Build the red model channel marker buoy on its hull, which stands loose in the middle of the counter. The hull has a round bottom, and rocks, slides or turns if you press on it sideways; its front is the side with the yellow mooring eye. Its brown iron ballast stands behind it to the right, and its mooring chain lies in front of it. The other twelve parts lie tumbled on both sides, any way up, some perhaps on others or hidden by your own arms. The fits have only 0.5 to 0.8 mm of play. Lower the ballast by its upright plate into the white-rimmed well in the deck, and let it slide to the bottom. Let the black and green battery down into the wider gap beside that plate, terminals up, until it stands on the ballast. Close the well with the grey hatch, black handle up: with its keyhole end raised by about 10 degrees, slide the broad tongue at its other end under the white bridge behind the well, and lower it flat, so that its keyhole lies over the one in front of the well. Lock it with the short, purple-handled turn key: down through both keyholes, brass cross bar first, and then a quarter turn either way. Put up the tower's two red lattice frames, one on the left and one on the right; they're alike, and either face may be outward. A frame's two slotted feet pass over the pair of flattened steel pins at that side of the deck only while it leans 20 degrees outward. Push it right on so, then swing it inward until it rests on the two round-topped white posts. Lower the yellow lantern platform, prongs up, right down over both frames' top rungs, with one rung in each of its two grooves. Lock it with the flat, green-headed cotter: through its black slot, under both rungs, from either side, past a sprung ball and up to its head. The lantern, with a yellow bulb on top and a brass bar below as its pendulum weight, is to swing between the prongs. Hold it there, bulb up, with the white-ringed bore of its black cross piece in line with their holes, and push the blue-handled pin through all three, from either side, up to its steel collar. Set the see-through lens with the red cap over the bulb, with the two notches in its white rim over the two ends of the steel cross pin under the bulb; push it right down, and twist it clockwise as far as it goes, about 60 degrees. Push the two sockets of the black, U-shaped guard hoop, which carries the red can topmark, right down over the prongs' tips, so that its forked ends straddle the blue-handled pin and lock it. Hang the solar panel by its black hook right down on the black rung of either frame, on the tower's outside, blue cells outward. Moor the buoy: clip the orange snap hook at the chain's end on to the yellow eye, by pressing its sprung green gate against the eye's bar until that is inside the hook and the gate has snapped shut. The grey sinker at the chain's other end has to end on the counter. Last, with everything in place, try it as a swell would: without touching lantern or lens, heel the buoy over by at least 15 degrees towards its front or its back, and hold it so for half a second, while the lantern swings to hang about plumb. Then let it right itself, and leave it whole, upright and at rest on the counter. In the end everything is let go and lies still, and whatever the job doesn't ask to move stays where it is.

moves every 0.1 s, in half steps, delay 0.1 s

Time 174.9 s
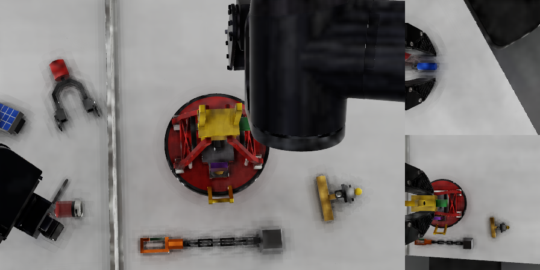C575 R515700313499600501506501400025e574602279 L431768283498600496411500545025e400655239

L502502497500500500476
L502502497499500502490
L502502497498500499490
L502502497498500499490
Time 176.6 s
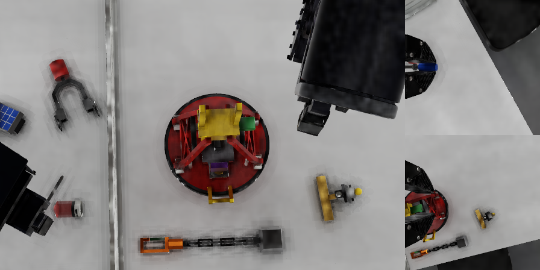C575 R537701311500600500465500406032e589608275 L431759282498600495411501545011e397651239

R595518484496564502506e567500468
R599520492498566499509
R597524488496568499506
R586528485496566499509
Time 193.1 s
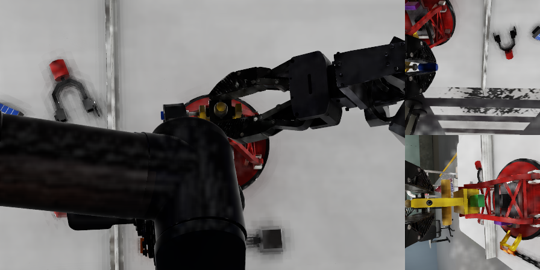C575 R501708312413548494505497400030e608637260 L487709313489570571496428570011e437620270

L526500499
L521500499
L511500498e506512499
L505500496e498512499
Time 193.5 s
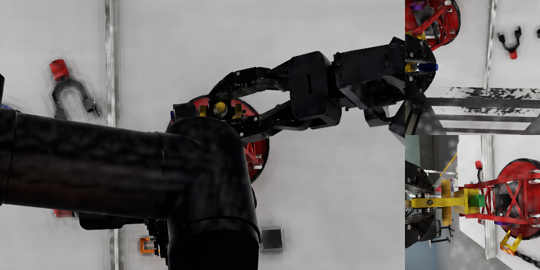C575 R501708312413548494505497400030e608637260 L491709313490570571496428570011e439621271

L504500498
L504500498
L504500498
L504500498
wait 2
R500500500500500500514 L504498498498500499514
R500500500500500500508 L504498498498500499508
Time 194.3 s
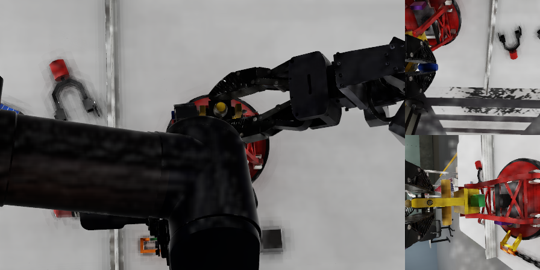C575 R501708312413548494505497400030e608637260 L491709313490570571496429570012e439622270

R500500500500500500506 L501500498500500500506
hold
hold
hold
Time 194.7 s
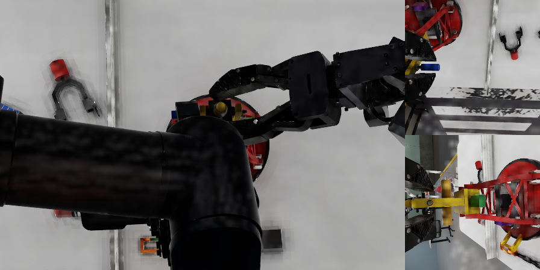C575 R500708312413548494505497400037e609637259 L491709313490570571496429570018e439621270

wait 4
R520488500 L502490491
R540478503 L503482482
R563464510 L507466470
R573454510 L510454460
R548468509 L505442486497484478505
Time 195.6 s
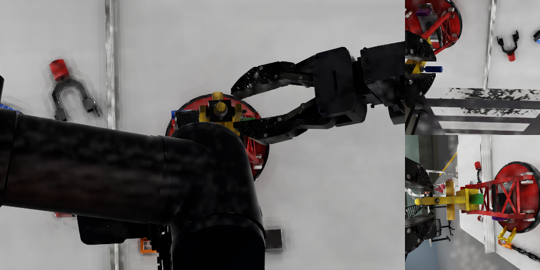C575 R512702312413548494505496400037e613634257 L492703306489570570496429570018e436619270

R515488506 L499438517494466458505
R496496499 L485442529493458452508
L484456521492458451506e414516475
L475472513489456454509e416528469
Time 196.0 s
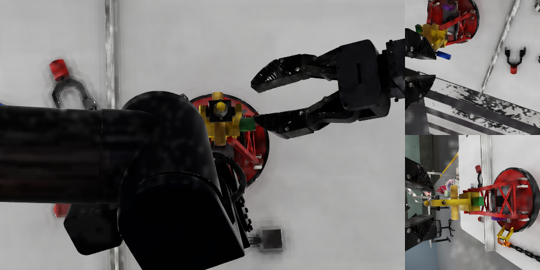C575 R514701313413548495504497400037e615632255 L490693310494576564456440567026e423617267

L471484508488454453507
L468492506488454456509
L463500502487454458507
L458510499486452459509
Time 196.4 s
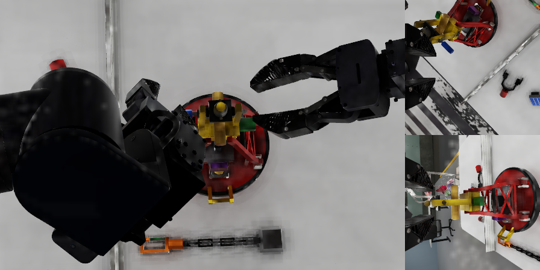C575 R514701313413548494505497400037e615632255 L483691311500583556420466550035e408623259

L452516497485452461507
L452526494483452462509
L448530493483450462507
L448538488482448464506
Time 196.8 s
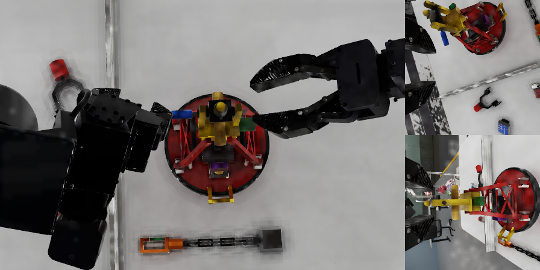C575 R513701313413548494505497400037e615632255 L473696310506588547402496520045e395629248

L447542487483448467500
L448550483480448470500
L445554480479448471500e466534439
L447560477479448471500e472532441
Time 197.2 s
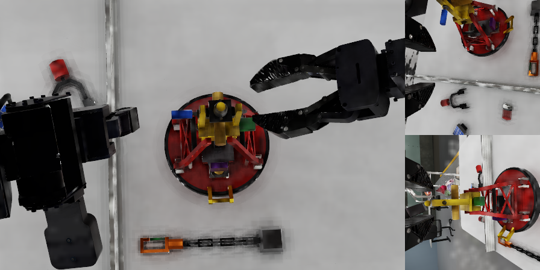C575 R513701313413548494505497400037e615632255 L463705308510592537404518481048e387634236

L448564476479446471500
L449566474477444475500
L451568473475444476500
L455570473476444479500
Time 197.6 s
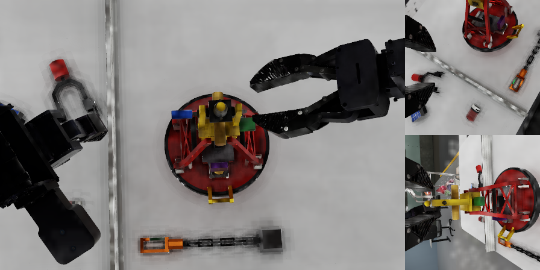C575 R513701313413548494505497400037e615632255 L454718302517595527425530441048e383639227

L456572472476444482500
L463572469476446482500
L463574467473446482500
L470574467472444487500
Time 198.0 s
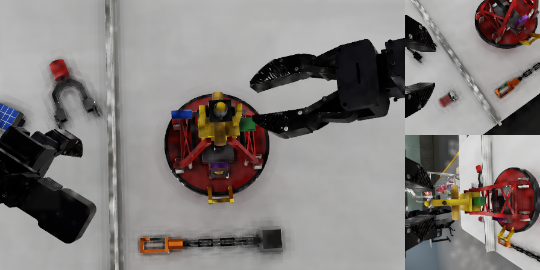C575 R513701313413548494505497400037e615632255 L447733296522596516458524412048e382643222

L475574466471442488500
L493574460472444487500e518546486
L491578458473444489500e521550486
L498548473482468494500
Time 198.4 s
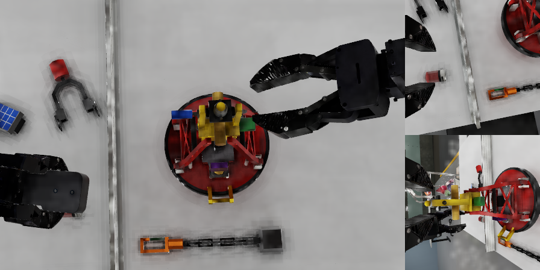C575 R513701313413548494505497400037e615632255 L444748288526596506500506400048e384649220

L496516492496492499500
L496498505
hold
hold
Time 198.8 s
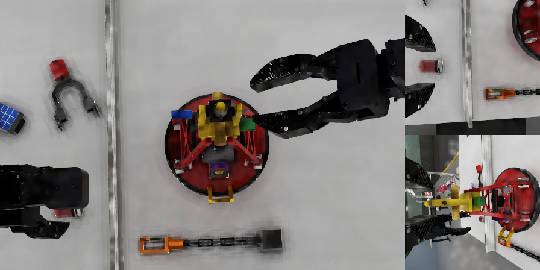C575 R513701313413548494505497400037e615632255 L444750287526596505503504400048e386652219

hold
hold
hold
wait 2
L516526502504500501490
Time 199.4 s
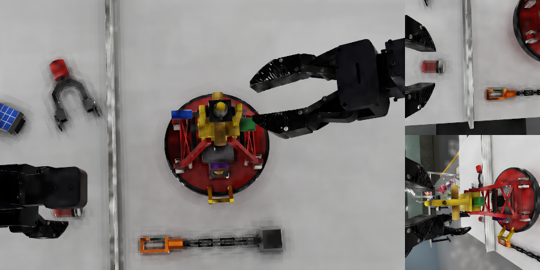C575 R513701313413548494505497400037e615632255 L443750287526596505504504400048e386653219

L530552503508498499490
L533556493505500496493
L521556496
L518558503
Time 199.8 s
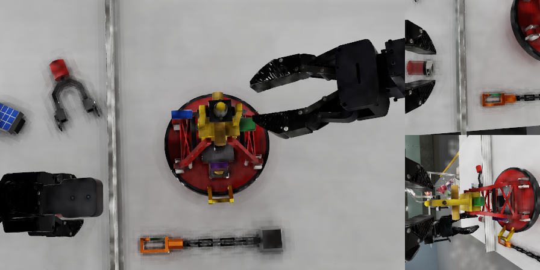C575 R513701313413548494505497400037e615632255 L448759288527596510504510401039e389657219

L513538500
L504526498
L505524504
L506518499
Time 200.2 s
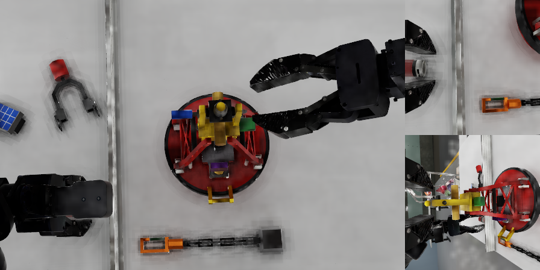C575 R513701313413548494505497400037e615632255 L450766289527596510504509401039e392661221

L504508498
L501502498502498501461
L503502500502500501461
L502500497500500500471
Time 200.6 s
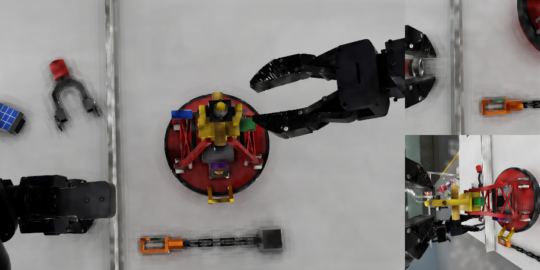C575 R513701313413548494505497400037e615632255 L451767289527596511504510401027e393661221

L501500498498500499474
L501500498500500500474
L500502500500500500474
L501490498
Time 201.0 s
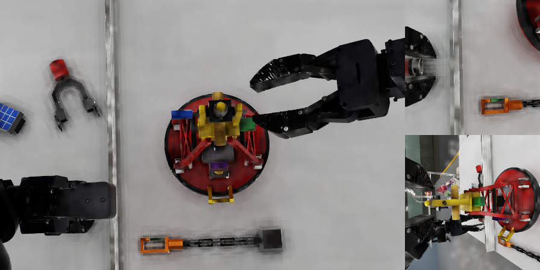C575 R513701313413548494505497400037e615632255 L451767289527596510504510401027e393661221

L500480500
L499454502
L499432504
L502450507
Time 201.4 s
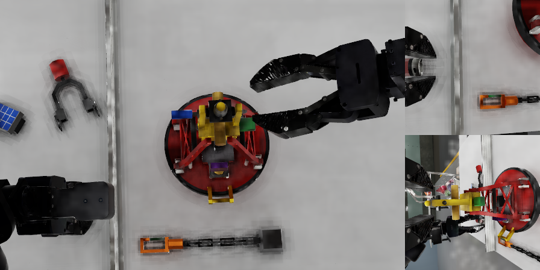C575 R513701313413548494505497400037e615632255 L450759288526596510504509400027e391659220

L505480506
hold
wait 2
R489474492477510510500 L479478501492480484490
R476446485454520521500 L460458503483460467490
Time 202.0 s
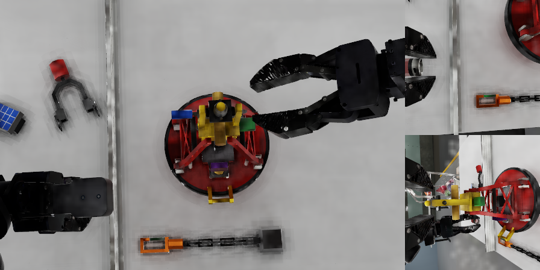C575 R512699313411545494502490401037e616632255 L452756287532594508509505401027e388656218

R475446481446522522500 L445452516482452464490
R476456479446522522500 L458454516482454464490
R475468476446524522500 L468458516482454464490
R475476473446524522500 L471458518482454464490
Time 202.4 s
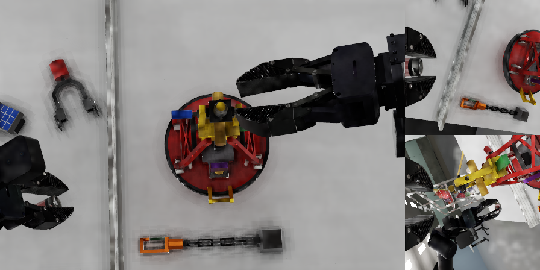C575 R506688309404526496490451413037e617633253 L444745289554583510541484410027e384652213

R473482472446522522500 L480460520481454463490
R473486472446522522500 L483462522481452463490
R475492471445524523500 L489464522481452463490
R474498468445522523500 L491466521479454464490
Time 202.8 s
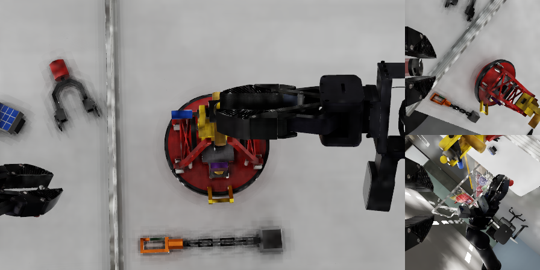C575 R500683305401509506489420441037e618636250 L443736293572567520559457432027e382651208

R473504469445522523500 L500468523479454464490
R473508472446522522500e505540471 L506468525479454464490
R473516469443522522500e501544468 L515472524481456463490e512528471
R473516472445524523500 L519474525481456463490e517534468
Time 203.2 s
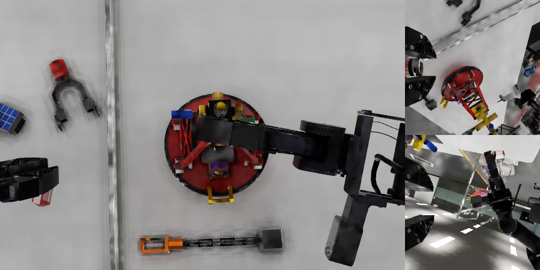C575 R494684300402498522497402479037e618643246 L445729299579550537562431461027e383654204

R472524471445524523500 L526476525479454461490
R469528471443522525500 L528476526479454461490
R471536473445522523500 L535478524482454461490
R471538475445522523500 L539480522482454461490
